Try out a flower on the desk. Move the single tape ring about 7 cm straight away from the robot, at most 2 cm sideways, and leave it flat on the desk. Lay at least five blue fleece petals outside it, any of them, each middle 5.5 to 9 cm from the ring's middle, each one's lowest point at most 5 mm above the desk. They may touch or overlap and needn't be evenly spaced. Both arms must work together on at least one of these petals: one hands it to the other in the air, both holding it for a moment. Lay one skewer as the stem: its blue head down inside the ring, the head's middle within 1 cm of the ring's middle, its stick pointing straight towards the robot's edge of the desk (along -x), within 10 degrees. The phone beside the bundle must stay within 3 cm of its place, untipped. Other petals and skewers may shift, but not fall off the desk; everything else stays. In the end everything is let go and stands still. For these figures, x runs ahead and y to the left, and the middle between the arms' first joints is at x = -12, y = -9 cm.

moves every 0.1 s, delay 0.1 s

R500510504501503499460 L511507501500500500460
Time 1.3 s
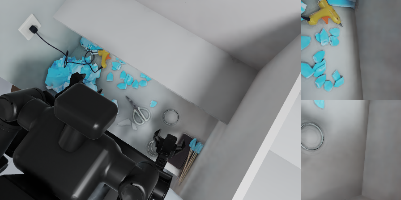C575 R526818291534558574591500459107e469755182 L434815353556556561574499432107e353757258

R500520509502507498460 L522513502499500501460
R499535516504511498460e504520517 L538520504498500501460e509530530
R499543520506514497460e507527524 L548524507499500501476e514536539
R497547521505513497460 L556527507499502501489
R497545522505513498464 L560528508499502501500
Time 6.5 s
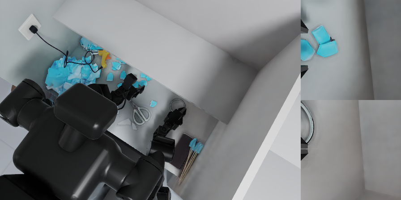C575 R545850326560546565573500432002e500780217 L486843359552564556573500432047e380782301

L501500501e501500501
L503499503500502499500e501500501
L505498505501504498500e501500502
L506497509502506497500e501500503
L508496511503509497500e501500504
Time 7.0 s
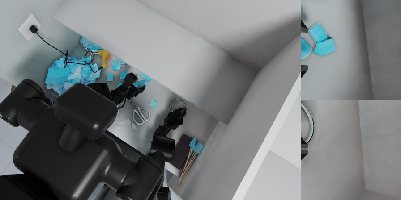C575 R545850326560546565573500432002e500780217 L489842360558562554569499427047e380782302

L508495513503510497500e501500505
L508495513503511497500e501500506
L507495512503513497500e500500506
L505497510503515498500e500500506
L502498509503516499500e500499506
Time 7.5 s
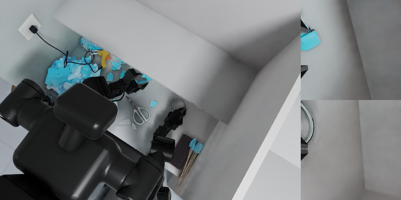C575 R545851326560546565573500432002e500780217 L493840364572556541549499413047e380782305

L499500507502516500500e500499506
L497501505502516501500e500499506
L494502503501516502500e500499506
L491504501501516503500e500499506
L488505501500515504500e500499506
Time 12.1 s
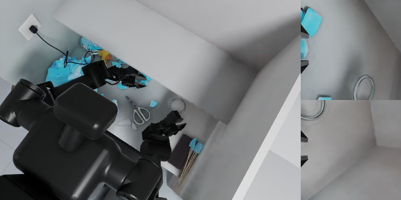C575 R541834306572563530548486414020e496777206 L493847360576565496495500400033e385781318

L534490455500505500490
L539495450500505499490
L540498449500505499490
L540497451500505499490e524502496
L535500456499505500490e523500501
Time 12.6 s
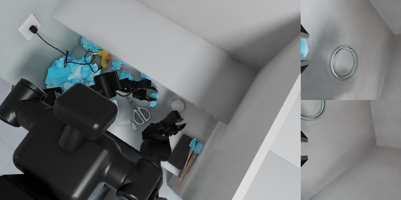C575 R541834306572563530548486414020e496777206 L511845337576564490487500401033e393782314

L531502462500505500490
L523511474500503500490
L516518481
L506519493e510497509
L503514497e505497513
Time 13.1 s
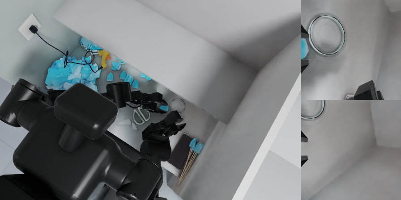C575 R541834306572563530548486414020e496777206 L521851324575564486483498401033e401782313

L500507504
L500502503
hold
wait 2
L500500500500501499514
L500500500500501500513
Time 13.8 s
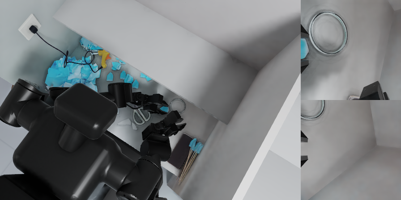C575 R541834306572563530548486414020e496777206 L521852325576564486482500402033e401782317

L491492503500501500511
L484482504
L466480513500503500500e461495521
L454482519500505500500e453490527
L448487529502507501500
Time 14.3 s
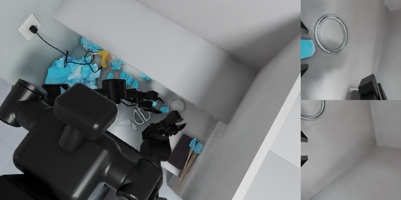C575 R541834306572563530548486414020e496777206 L509845329575564483478499402044e391780321

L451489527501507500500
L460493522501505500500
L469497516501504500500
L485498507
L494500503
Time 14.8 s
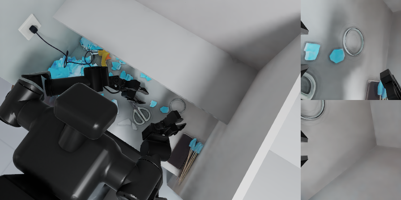C575 R541834306572563530548486414020e496777206 L492842339573564477470501405044e376775329

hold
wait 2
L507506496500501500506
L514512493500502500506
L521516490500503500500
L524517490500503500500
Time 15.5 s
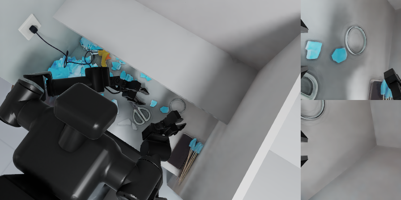C575 R541834306572563530548486414020e496777206 L496846336572565475467500405049e380776329

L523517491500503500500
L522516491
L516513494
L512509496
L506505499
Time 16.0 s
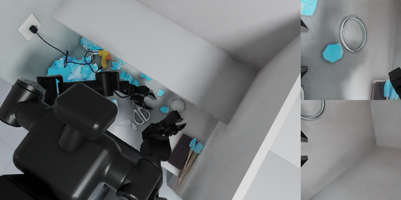C575 R541834306572563530548486414020e496777206 L504853333571565473465500406049e390778327

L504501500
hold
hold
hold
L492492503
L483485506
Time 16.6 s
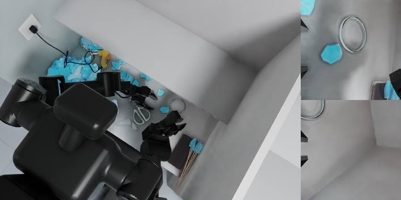C575 R541834306572563530548486414020e496777206 L505852333572564473465500406049e390778328

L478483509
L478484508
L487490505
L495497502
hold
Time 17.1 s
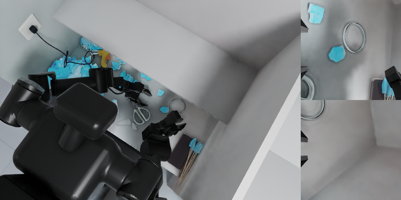C575 R541834306572563530548486414020e496777206 L498846336572565474465501406049e383776330

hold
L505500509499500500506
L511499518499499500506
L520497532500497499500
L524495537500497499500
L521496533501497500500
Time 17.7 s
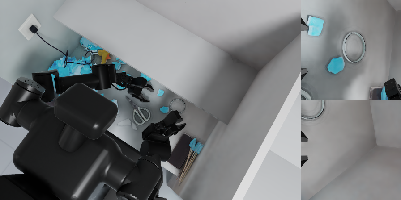C575 R540834306572563530548486414020e496777206 L503847345572565474467499406055e388776332

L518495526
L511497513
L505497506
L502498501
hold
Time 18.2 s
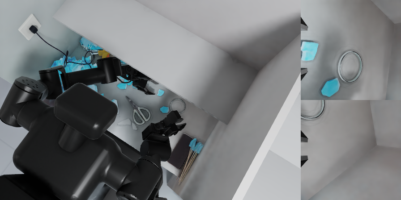C575 R540834306572563530548486414020e496777206 L507846352572565476469500405055e396775334

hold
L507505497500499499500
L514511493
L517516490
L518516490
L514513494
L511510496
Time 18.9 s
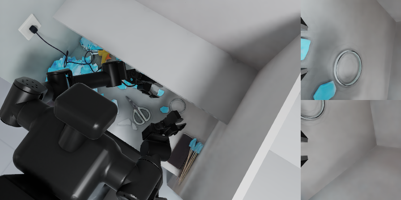C575 R540834306572563530548486414020e496777206 L514852348573564477469500405055e403776332

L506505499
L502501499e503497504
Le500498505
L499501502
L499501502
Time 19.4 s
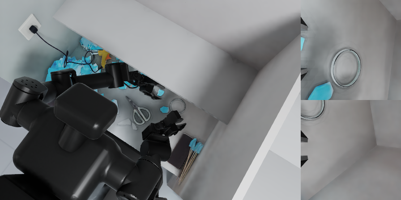C575 R540834306572563530548486414020e496777206 L516853348573564477469500405055e406775333

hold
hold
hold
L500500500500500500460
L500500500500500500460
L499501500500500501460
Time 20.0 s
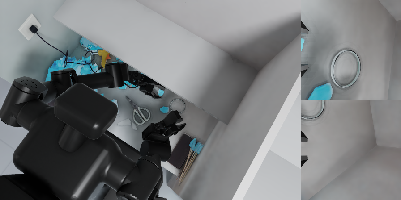C575 R540834306572563530548486414020e496777206 L516853348574564477469500405032e405775333

L499502500500500501469
L501492498500497500469
L503483496500494500469
L510483486499485499490e486506491
L517488480499478499490e493511479
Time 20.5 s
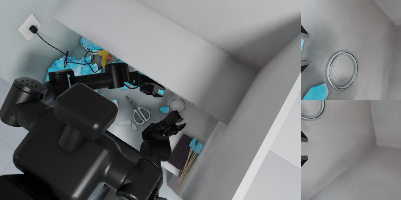C575 R540834306572563530548486414020e496777206 L518849348575564487482501402032e404777330

L516500472499479500490
L517505472498480499490
L511510480497489499490
L505511488497497499490
L501507500e503498505
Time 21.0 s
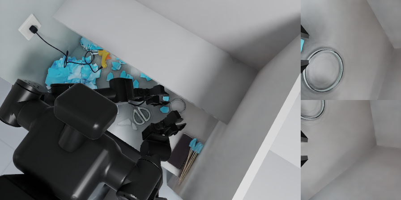C575 R540834306572563530548486414020e496777206 L523853339576565506508500400032e404780320

L502501500e501498507
hold
hold
hold
hold
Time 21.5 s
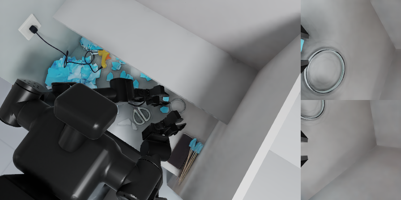C575 R540834306572563530548486414020e496777206 L523853339576564506508500400032e404780321

L500499500500500500518
L501499500500500500518
L495489499500500500516
L490477499500500500505
L488474499e477498512
L488476499e479497513
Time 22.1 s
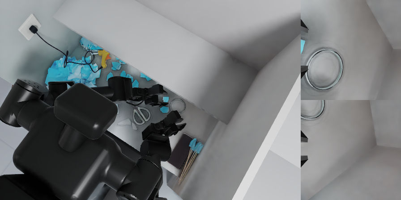C575 R540834306572563530548486414020e496777206 L520846339576565506509499400048e401780323

L493486500
L499494500
hold
hold
L500498501500500499500e498501498
L499495504498500496500e494502494
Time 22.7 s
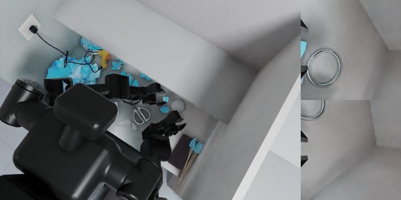C575 R540834306572563530548486414020e496777206 L518843339576564506508500400048e396780324

L495490510497500493500e489504488
L488489517496499492500e484506482
L478490523496498492500e479506478
L466493527497499493500e475505474
L452498529499500494500e472504470
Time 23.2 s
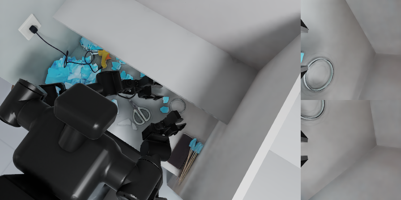C575 R540834306572563530548486414020e496777206 L512837348585553502506494400048e388781316

L439505530501500497500e469502468
L427512525502501501500e468499467
L419515519503502505500e469497468
L415518513503503508500e470494469
L418519506502504509500e473493473
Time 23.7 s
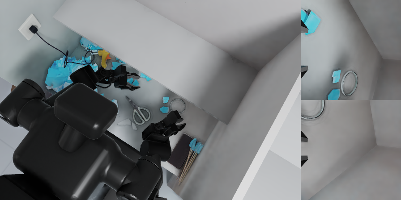C575 R540834306572563530548486414020e496777206 L477840359583555500500499400048e375781303

L427517501501504509500e477493477
L442514499501503508500e483493482
L463508499501501506500e489495489
L484503499e495498495
L496500499
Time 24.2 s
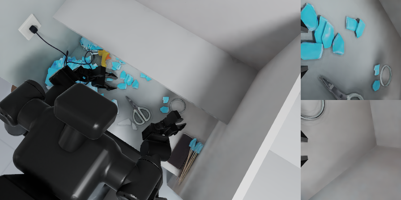C575 R540834306572563530548486414020e496777206 L453846359577564497495501400048e367779295

hold
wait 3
L508506499
L516512498
L522515497
L522515498e508503517
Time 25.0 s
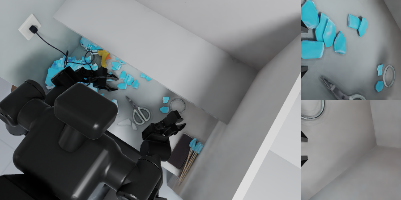C575 R540834306572563530548486414020e496777206 L457850359576565497496501400048e369779296

L518512499e503501518
L511510500
L506505501
L502502500
hold
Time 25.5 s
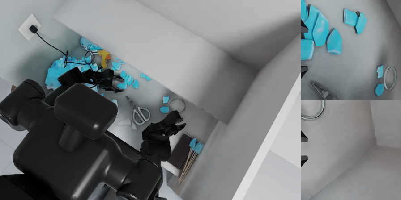C575 R540834306572563530548486414020e496777206 L462853359576564497495501400049e371780300

hold
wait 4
R500500500500500500533 L500501499499500500460
R500499500500500500533 L500501499499500500460
R500499500500500500523 L499502500500500500462
R500500500500500500507 L499500501500500500470e493497507
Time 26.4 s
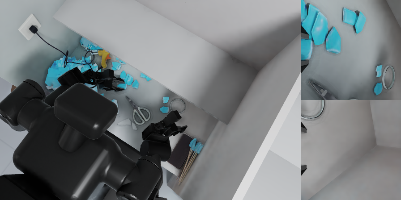C575 R541834306572563530548486413051e496776205 L463853358577564496495500400031e370780300

R494498502505498506500e508496492 L499486500499499501470e488496504
R487496505511496511500e508492484 L499473499499500501470
R481492506517494516500 L510461491489493494490
R475492505520493521500 L517459484479484490490
R474490504522493523500 L523465477473480487490
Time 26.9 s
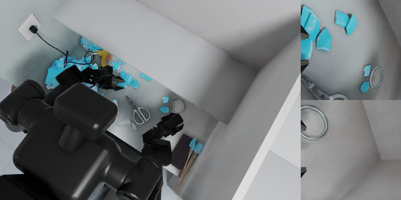C575 R532831310552568551555519419052e498772198 L465841355580559496507484402031e370779296

R473490504523493524500 L525472475471480486490e514502471
R473490504523493525500 L525477476470480486490e514500474
R473490504523493525500 L523478478470481486490
R473490505524494525500e494491488 L524478477469481485490
R473493504523494525500e493496494 L524478478469480485490
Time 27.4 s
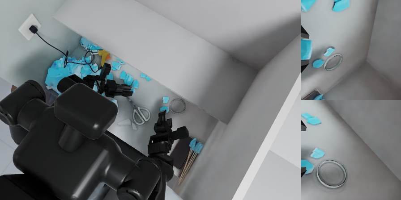C575 R517824315513552585543574448052e498766189 L478829342593536500526431432031e377780281

R473493504523494526500 L523478478469481485490e495494484
R474492505523495526500 L521481475469484484490e489494488
R476493506521495524500 L519485475471486485490
R476493508520495522500 L519486476473487486490
R481494507516496518500 L517487481478489488490e496495491
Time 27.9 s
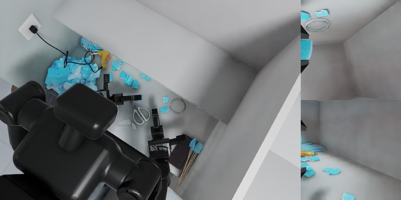C575 R503818318488512598505599488052e497767190 L490818332598513517515402486031e378777272

R484496506512497514500 L513490484483492490490e495497495
R492498504506499507500 L506495491492497495490
R497501502 L502499497
L499499502
L499498502
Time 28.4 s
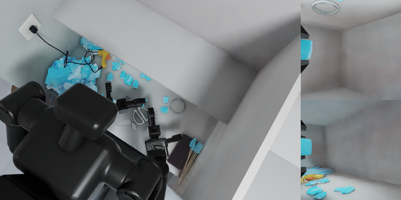C575 R499817319485501599493600498052e497770194 L493816327597508522508400502031e377776270

L500498502
L500498503
L500498502
L500499502
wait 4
R499498509
R497496519
R496494525
R496495526
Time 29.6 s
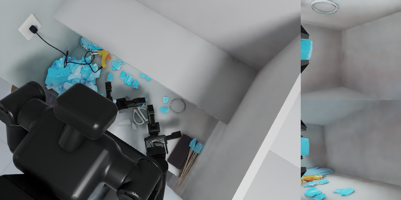C575 R498816325485501599493600498052e497772197 L493816328597507522507400501031e377776270

R498498521
R499499516
R500500508
R500500503
hold
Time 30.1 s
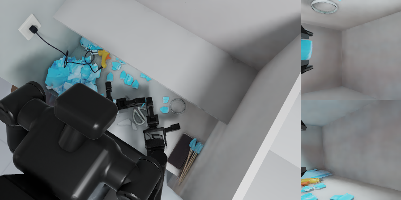C575 R497816332485500599493600499052e496775202 L493816328597507522507400501031e377776270

hold
R500500500500500500460
R500500500500500500460
R500500500500500500460
R500500500500500500470
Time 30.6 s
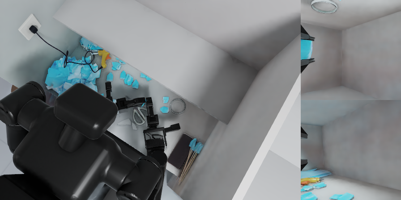C575 R497816332485500599493600498030e496775202 L493816328597507522507400501031e377776270

R500500500500500500471
R500499500500500500471
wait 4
L500500500500500500518
L500500499500500500518
L488499497500500501516e479496508
L476498494501500501505e466492509
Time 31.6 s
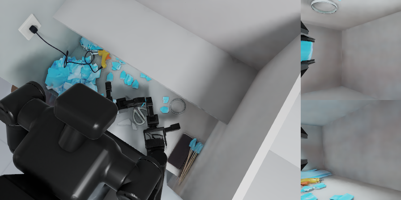C575 R497815332485500599493600499030e496774201 L492815329597507524507400502047e374775271

R503502489499501499490 L470502492510503510500
R507503477498501499490 L472504494518505518500
R521510478487505492490e505486476 L486503501524506523500e471492516
R533516485478509486490 L499505505526506526500e481499524
R539513494475510484490 L508502505527508525500
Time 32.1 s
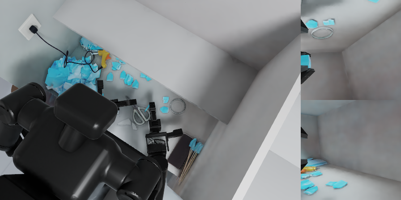C575 R505820325493519598503598481030e496772197 L481820328591534523540414469047e361772277

R540516500473511483490 L509501507528508524500
R542513505473513483490 L508501508528508525500
R542512507474513484490 L509501507527508525500
R541511508474513484490 L510500508527509524500
R542511509474514484490 L511500508528510523500
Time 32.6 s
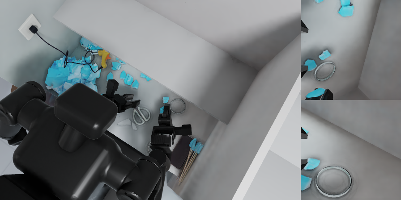C575 R527830324526564573520570432030e496774203 L483824333571560536564466431047e363776289

R541511511474515485490 L510499507523508519500
R541513511474515485490e516518554 L509499504518507515500
R541512511474515486490e521514559 L507498502509504507500
R542512511474515486490 L506497499502502501500
R539514512477514487490 L502499499
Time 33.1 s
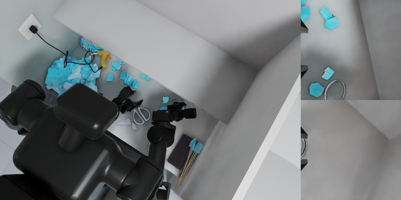C575 R548839325560577523508522403030e500781227 L485825336561564547561501420048e369780297

R535518511479513489490 L502499498
R526522508486509493490e515495550 L502499498
R519523507493506496490e515494537 L502499498
R512520503496502497490 L501499499
R506515502 Le499500506
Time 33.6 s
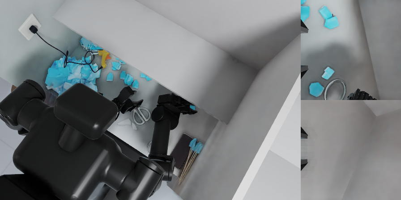C575 R560850327570572496495500400030e504781248 L486825335561565546560500420048e370780297

R502507502 Le499500506
R501502500
hold
Re505499501
Re505499501
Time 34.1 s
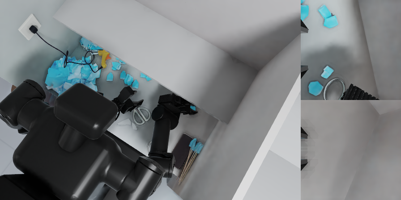C575 R560852327570572497495500400030e504781251 L486824335561564546560500420048e369780298

R502499501
hold
hold
hold
hold
hold
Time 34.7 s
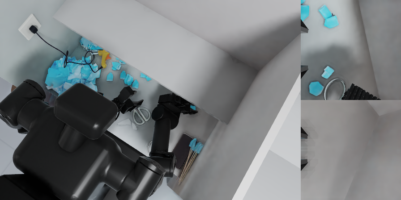C575 R560852328570571497495500400030e505781251 L486824335561564546560500420048e369780299

L501501501e501500500
L504503506501501499500e502501501
L507504513502502498500e504501503
L509506521502503497500e506502506
L511507527503504497500e507502508
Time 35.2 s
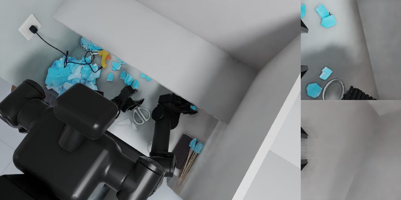C575 R561852328570571497495500400030e505781251 L488826339564562545557500418048e371780300

L511508532503505497500e509503509
L512508534503506496500e510503510
L510509538504508497500e510502512
L509510538504509498500e511502513
L507510539504510498500e512502514
